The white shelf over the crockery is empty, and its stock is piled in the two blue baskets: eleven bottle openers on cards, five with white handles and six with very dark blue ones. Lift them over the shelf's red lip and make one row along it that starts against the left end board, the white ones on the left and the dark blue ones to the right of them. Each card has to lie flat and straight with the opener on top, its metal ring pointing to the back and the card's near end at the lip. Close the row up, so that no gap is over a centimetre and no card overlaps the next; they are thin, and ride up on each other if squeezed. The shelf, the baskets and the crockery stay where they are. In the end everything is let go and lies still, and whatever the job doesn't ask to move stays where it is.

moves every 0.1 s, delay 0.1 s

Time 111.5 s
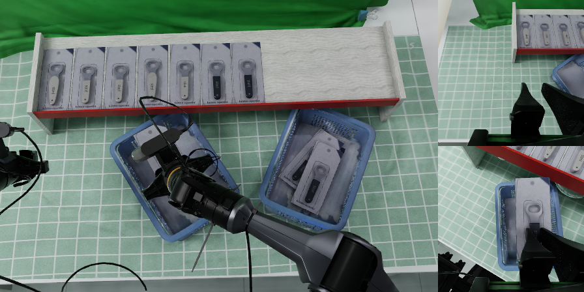C570 R473725321477589540586499550020 L401711325500583555600499500033

R501483502503501503500
R501483502502500503500
R500485501
R500490501
R500496500
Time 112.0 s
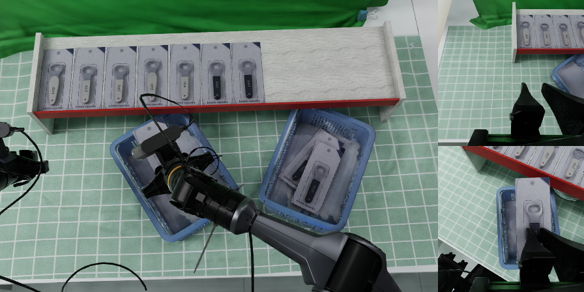C570 R472721321476587542587500550020 L401711325500583555600499500033

hold
hold
hold
R507500505500502499500
R513500511500503500500
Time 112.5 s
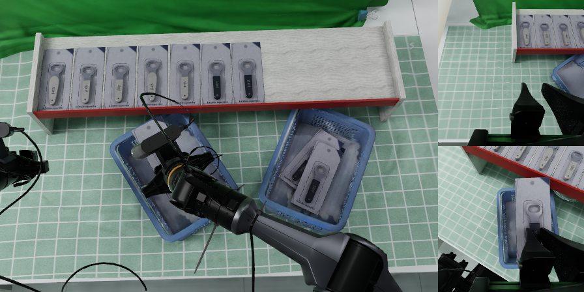C570 R472721321475587542586500550020 L401711325500583555600499500033

R523500520500506500500
R531501527500507499500
R531503527500507499500
R531504527500507500500
R531504527500507500500
